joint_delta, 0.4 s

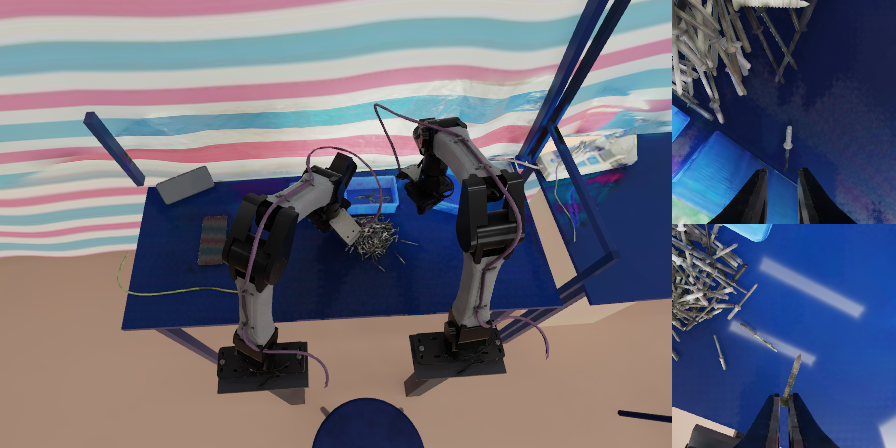R joints 5 112 91 -78 -4 -20, 325 -185 106, -18 6 -98, 42 -90 -13, 4. L joints -30 111 75 -45 -6 106, 343 53 49, 19 2 -98, -69 71 -12, 15. Camera -172 44 973, 48 -1 -88, -6 -100 -2

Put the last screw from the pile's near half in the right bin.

R448576598497581307496 L501519481548502508501
